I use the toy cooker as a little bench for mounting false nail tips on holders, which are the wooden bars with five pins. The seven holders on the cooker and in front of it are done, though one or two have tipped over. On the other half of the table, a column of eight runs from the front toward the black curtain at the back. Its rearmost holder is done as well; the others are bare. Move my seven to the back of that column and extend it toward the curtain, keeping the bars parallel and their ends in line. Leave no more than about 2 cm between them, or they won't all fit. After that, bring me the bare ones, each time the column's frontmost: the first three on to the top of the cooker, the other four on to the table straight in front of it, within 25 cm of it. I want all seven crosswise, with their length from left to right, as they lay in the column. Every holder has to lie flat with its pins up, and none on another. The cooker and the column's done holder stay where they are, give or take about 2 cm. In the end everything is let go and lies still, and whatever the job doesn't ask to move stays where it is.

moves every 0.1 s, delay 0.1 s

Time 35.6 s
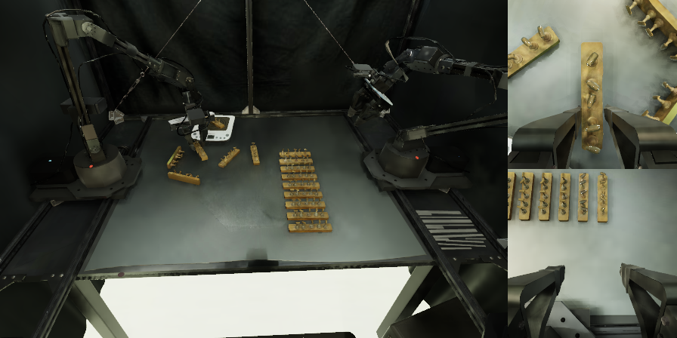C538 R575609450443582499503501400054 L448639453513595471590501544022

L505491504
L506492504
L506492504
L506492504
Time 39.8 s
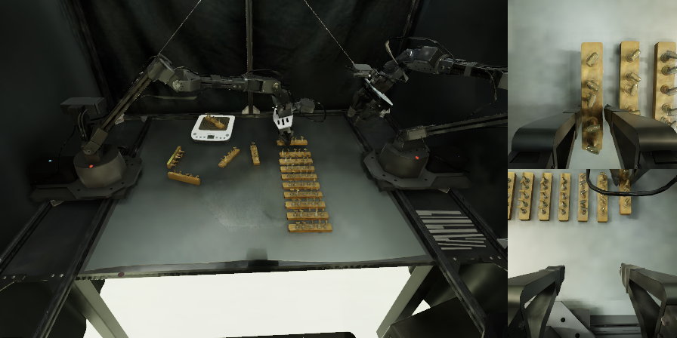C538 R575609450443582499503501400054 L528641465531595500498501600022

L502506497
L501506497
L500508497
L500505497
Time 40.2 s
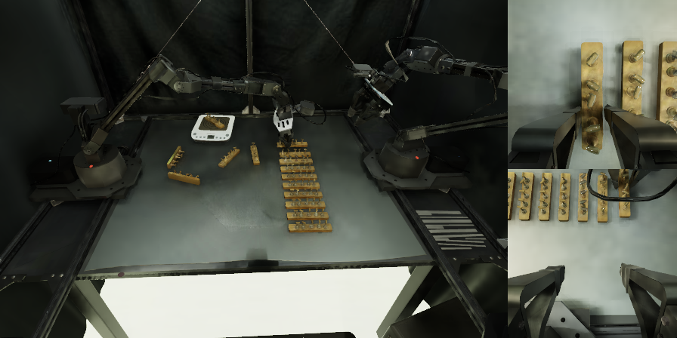C538 R575609450443582499503501400054 L528644466531595500498500600022

L501502497
L501500497
L501499497
L501498497
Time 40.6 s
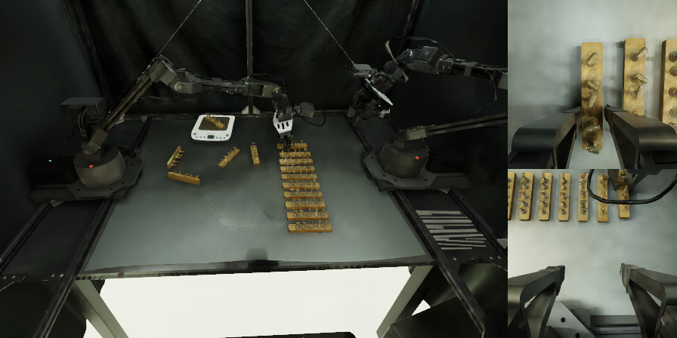C538 R575609450443582499503501400054 L528645465531595500498501600022

L501498497
L501498497
L501497498
L500498500
L500498500
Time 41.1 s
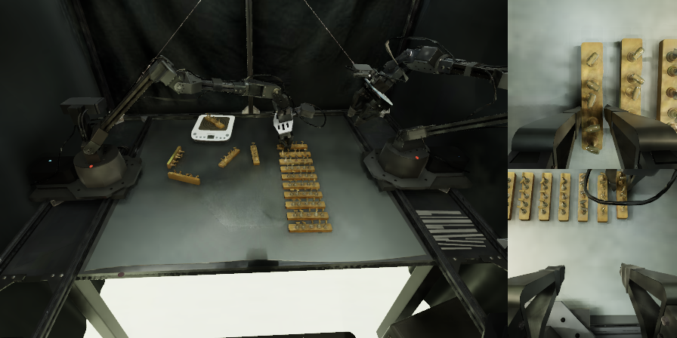C538 R575609450443582499503501400054 L528645465531595500498501600022

L501496501
L501496500
L501496500
L501496500
L501497500
L501497500
L501497500
L501497500
L501498500
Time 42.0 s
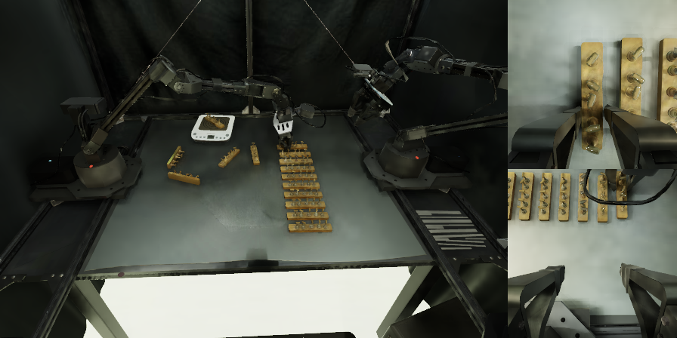C538 R575609450443582499503501400054 L528645465531595500498500600022

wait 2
L501502500
L502505500
L501506501
L501505501
L500505501500500500514
L499505500499500501506
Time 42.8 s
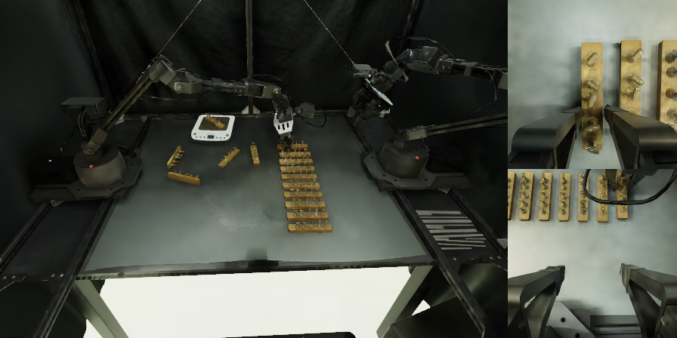C538 R575609450443582499503501400054 L529645465532595501499500600022

L499493500
L499480500
L492473499500495500500
L485469497501490498500
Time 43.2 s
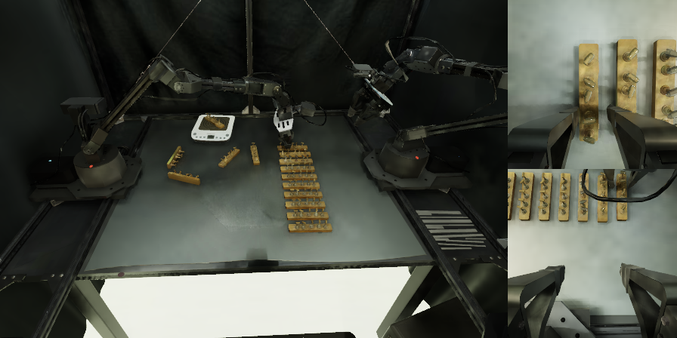C538 R575609450443582499503501400054 L528642464530595500498501600028

L474479492501485498500
L466493490500482499500
L462501488500480500500
L460504489501480500500
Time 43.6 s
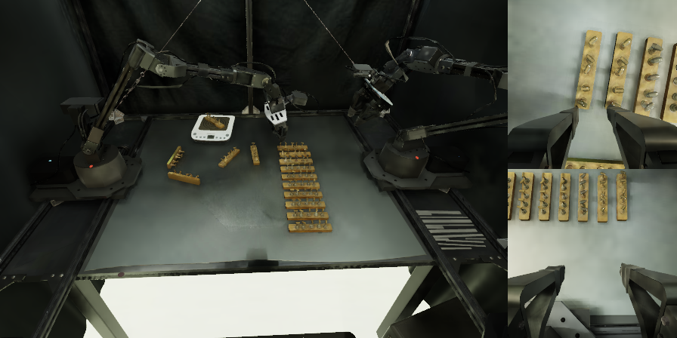C538 R575609450443582499503501400054 L520634461533594506479501598028

L460505489501480500517
L460506489501481500517
L459506489501481500509
L459507490501481501500
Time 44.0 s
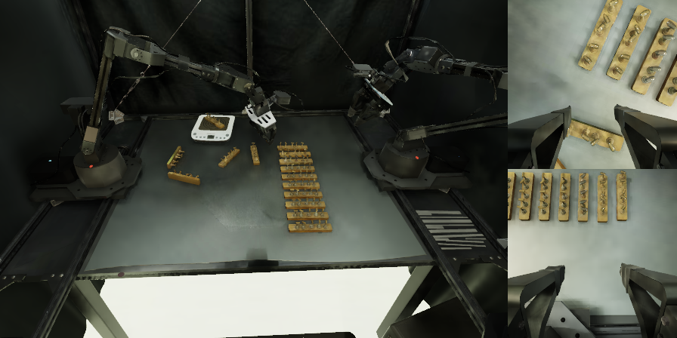C538 R575609450443582499503501400054 L507633457532594515455501589043

L459508490501481501500
L458509490501480501500
L458510489501481502500
L459510489501482502500
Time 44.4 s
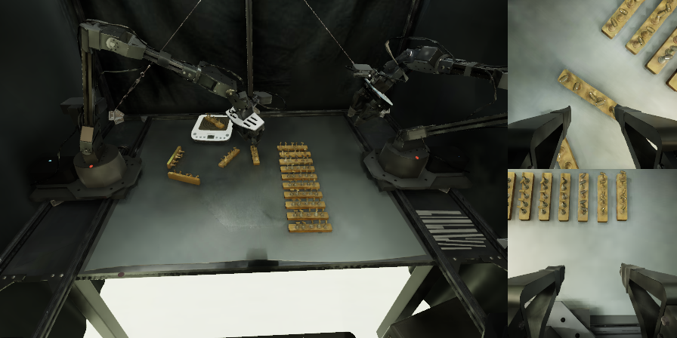C538 R575609450443582499503501400054 L494632452529593523433502574043

L470511494501488503500
L473510495501490503500
L473511496500489503500
L473511495500489503500
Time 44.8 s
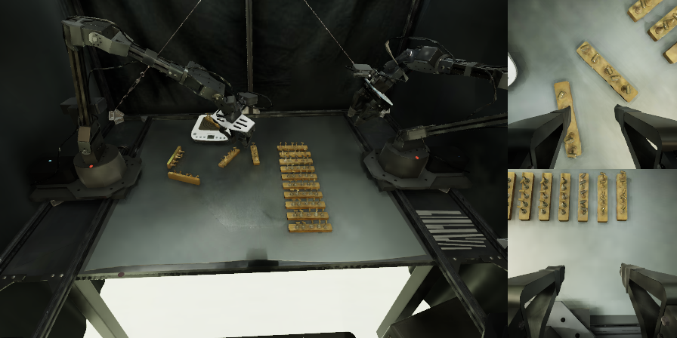C538 R575609450443582499503501400054 L485632449525593528421503562043

L480511497501494503500
L483511498501495503500
L483511498501494503500
L483512498500494503500
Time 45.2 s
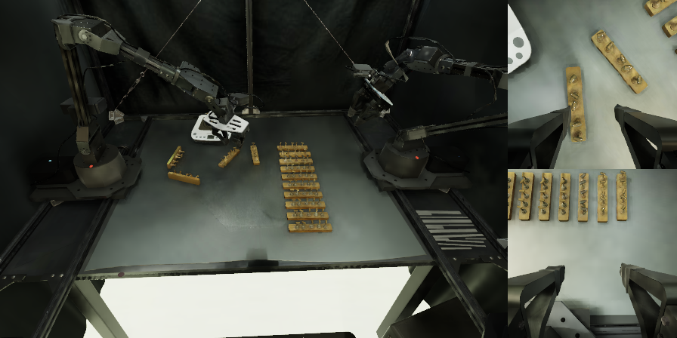C538 R575609450443582499503501400054 L480632447523592530416504554043

L484512498500495504500
L486512500501496504500
L486512500501496504500
L486511499501496504500
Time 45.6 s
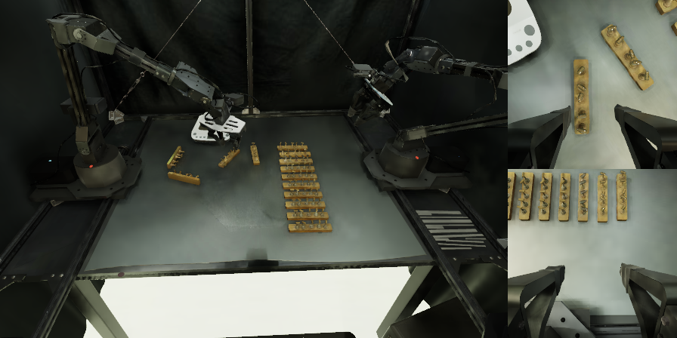C538 R575609450443582499503501400054 L477632446522592532413504549043

L485511499500496504500
L487512500500497504500
L490512501500498504500
L492512501501499504500
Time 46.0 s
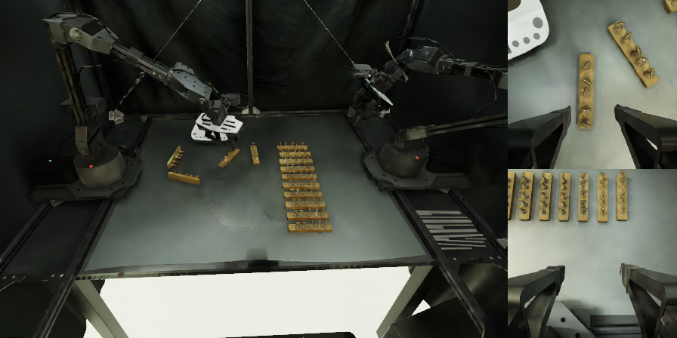C538 R575609450443582499503501400054 L475632445521592532411504546043

L493512501501500504500
L493512501501500504500
L493512502500499504500
L494511501500499504500
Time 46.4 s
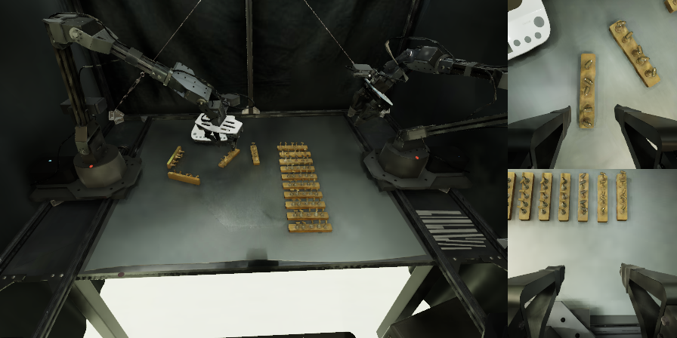C538 R575609450443582499503501400054 L474632445520592533411504546043

L496509501
L497506501
L499502500
L499501501
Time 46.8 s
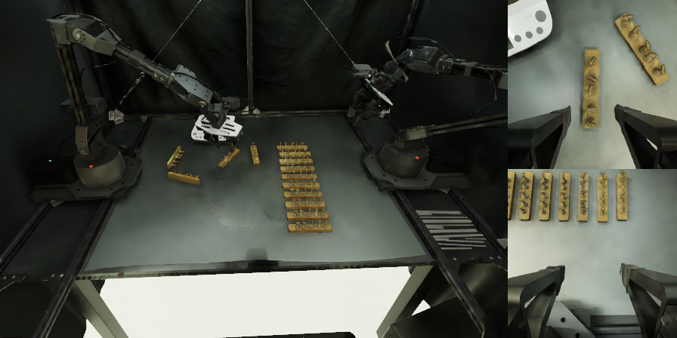C538 R575609450443582499503501400054 L473634445518593533411501545043

hold
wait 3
L500514500
L501529500500501499500
L501532499
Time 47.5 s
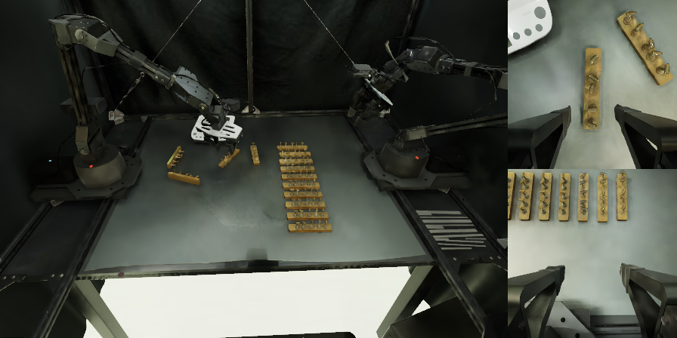C538 R575609450443582499503501400054 L473637445517593533411501545043

L500529500
L500518500
L500511500
L499505501
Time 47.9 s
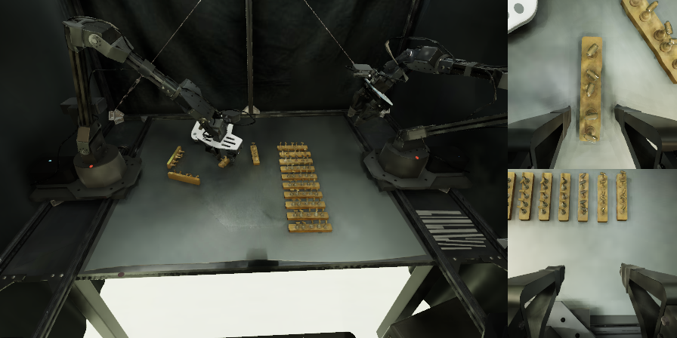C538 R575609450443582499503501400054 L473646445518593532411501546043

L500502501
L499502501
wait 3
L498501500
L498501500
L499501500500499500460
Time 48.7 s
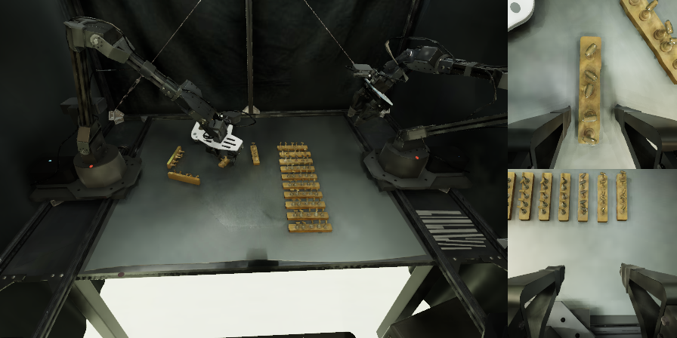C538 R575609450443582499503501400054 L473647445519593533411502546043

L499501500500499500460
L498501501500500501470
L498500500500500501479
L498500500500500501479
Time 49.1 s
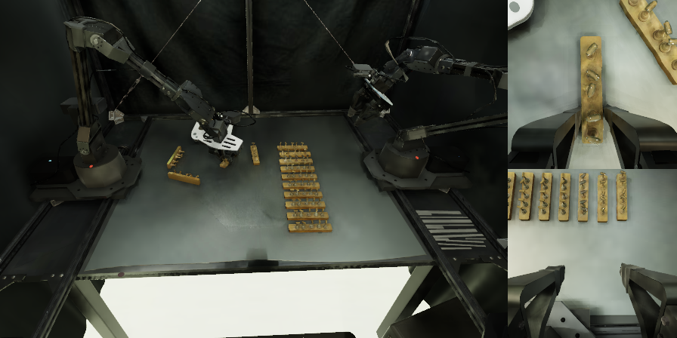C538 R575609450443582499503501400054 L474647445519593533411502546022

L498500500500500501479
L499486500
L498472500
L501463501
L507458500500500496490
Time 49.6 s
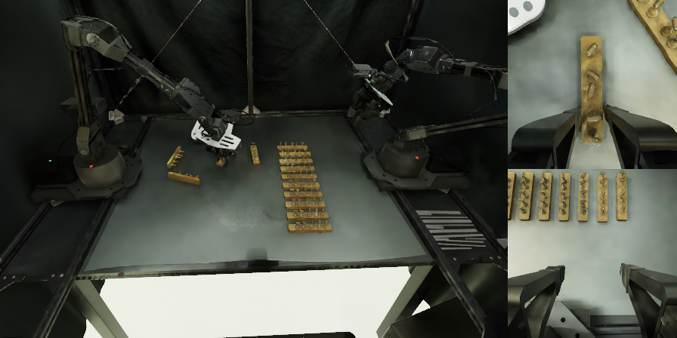C538 R575609450443582499503501400054 L471644445515593532411498546022

L509469500500500496490
L509480500500500496490
L509487500500501496490
L509488500500501496490
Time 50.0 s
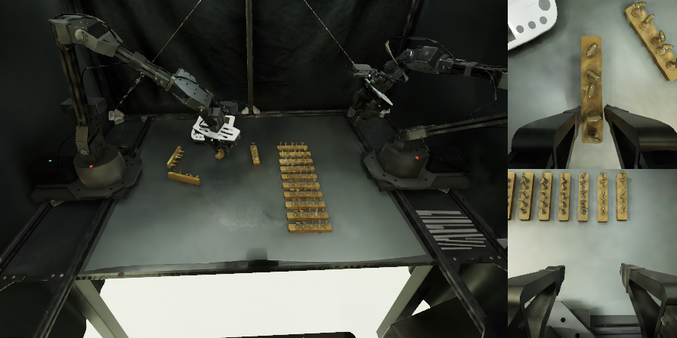C538 R575609450443582499503501400054 L471637445515593532411499545022

L509489500500501496490
L509490500501501497490
L507492501
L505495501
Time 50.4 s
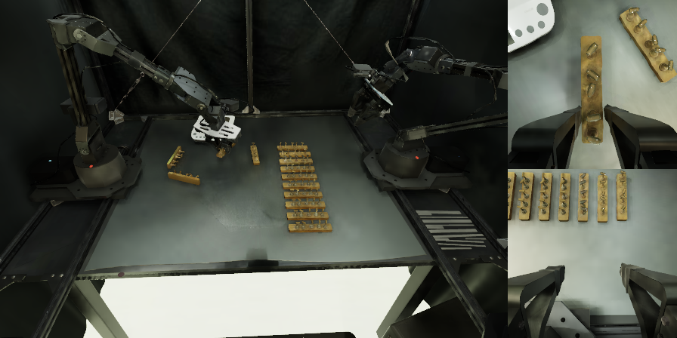C538 R575609450443582499503501400054 L472636445517593532411500545022

L502497500
L501498500
hold
hold
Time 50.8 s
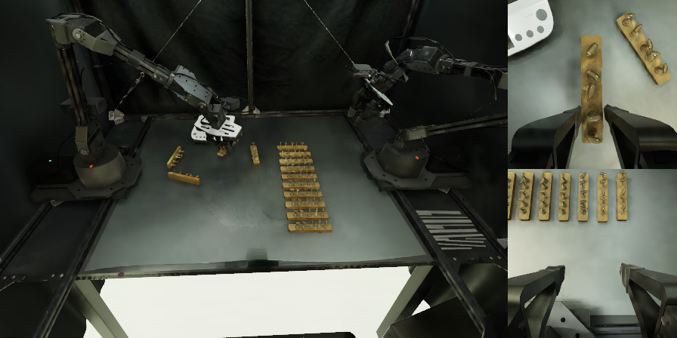C538 R575609450443582499503501400054 L473635445518593533411501546022

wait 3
L511497505500506500490
L523494511500512500490
L531496516499516500490
L533501520499516500490
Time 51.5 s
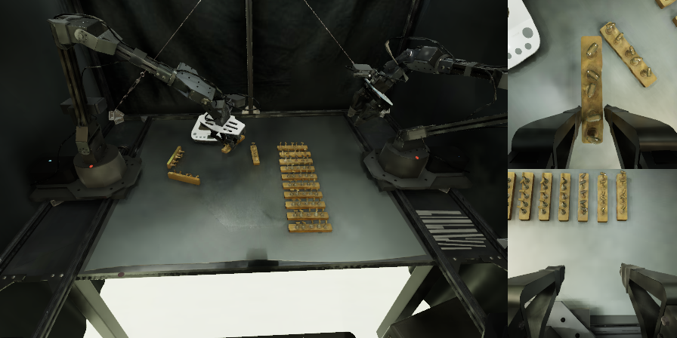C538 R575609450443582499503501400054 L478632447522592531417501556022

L534502520499517500490
L535503519499517500490
L535503519499517500490
L536502519499517499490
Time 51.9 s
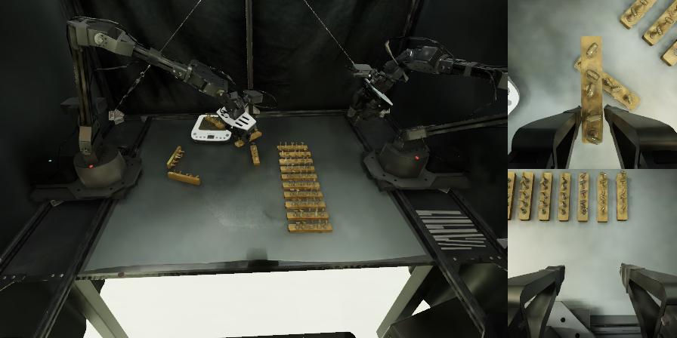C538 R575609450443582499503501400054 L490631454528593525433500575022

L537501520499517499490
L536501519499517499490
L536501519499517500490
L536500519499517500490
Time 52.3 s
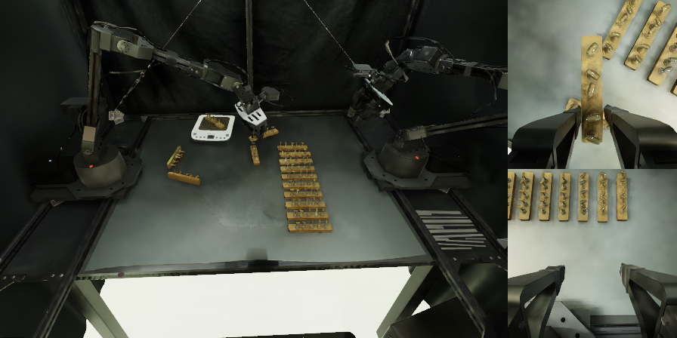C538 R575609450443582499503501400054 L503631461534592518454499589022

L536499519498517499490
L536498519498517499490
L536498519498517499490
L536500518498517499490
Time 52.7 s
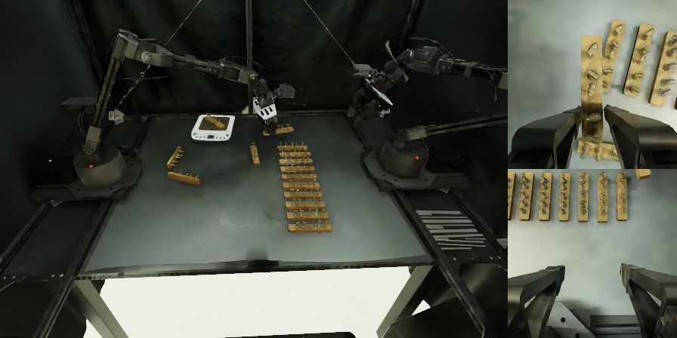C538 R575609450443582499503501400054 L515631468537593510477499597022

L531508515499515499490
L525515513499511499490
L519516510498508499490
L512516505498504499490
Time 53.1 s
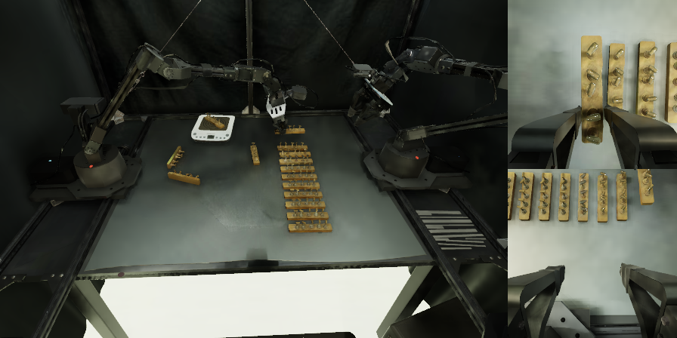C538 R575609450443582499503501400054 L525634473537593502496499600022

L506514503
L504512502
L504509502
L503508502
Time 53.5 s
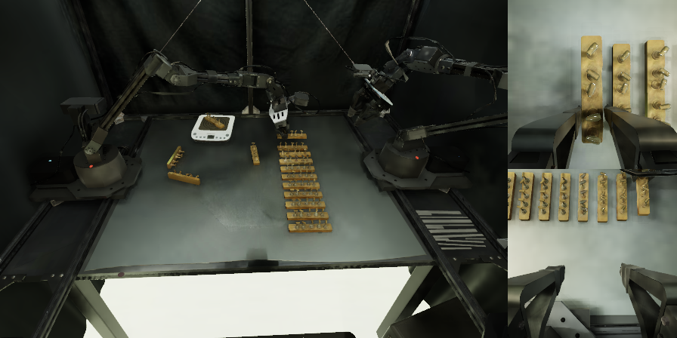C538 R575609450443582499503501400054 L527640474537593501499500600022

L502505502
L502505501
L501507501
L500509501
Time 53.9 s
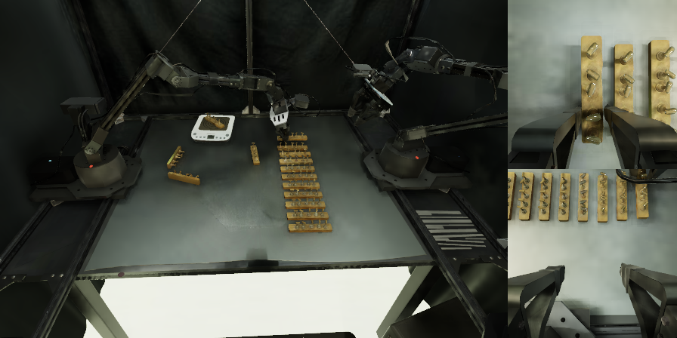C538 R575609450443582499503501400054 L528642474538593501499499600022

L499507501
L498506500
L498504500
L498504500
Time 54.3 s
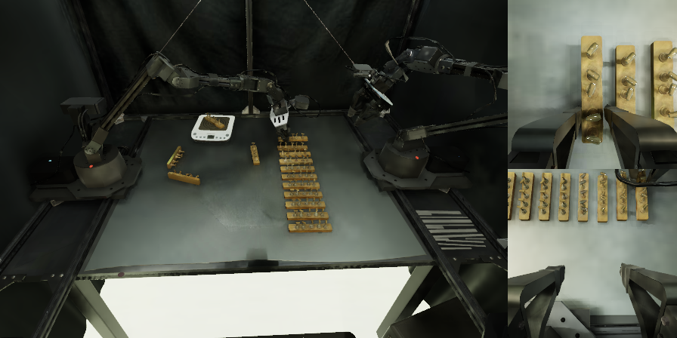C538 R575609450443582499503501400054 L528643475538592501499499600022

L498503500
L498503500
L498503500
L499501501
hold
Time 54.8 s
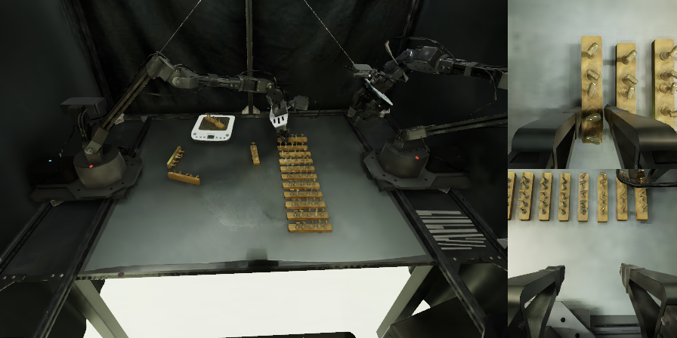C538 R575609450443582499503501400054 L527644475538592500498500600022

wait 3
L500505499
L499509499500501500490
L500507499
L500503499
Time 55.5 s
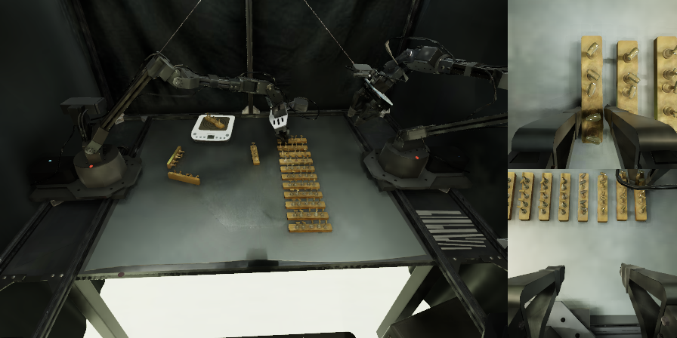C538 R575609450443582499503501400054 L527646475538592500499500600022

L500501500500500500514
L500499500501500500506
L500486500
L500474499
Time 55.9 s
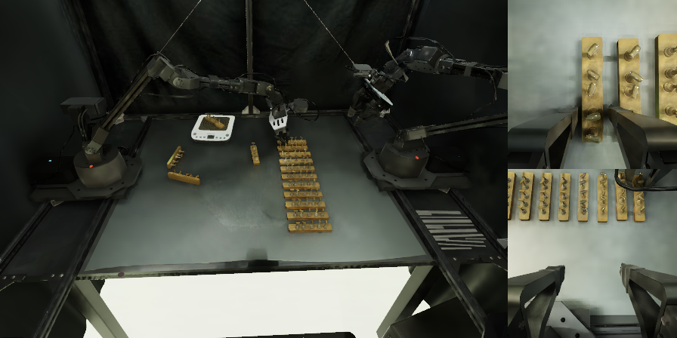C538 R575609450443582499503501400054 L527646475538593500499500600029

L494463503500503499500
L490455508501505497500
L481459514501507496500
L471471517500508497500
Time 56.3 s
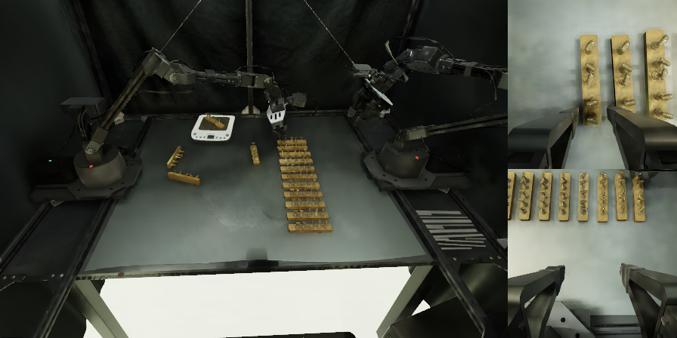C538 R575609450443582499503501400054 L524639475537593498504501600028

L466479518500509498500
L465482518500509497500
L466483517500510497517
L466484515500510497517
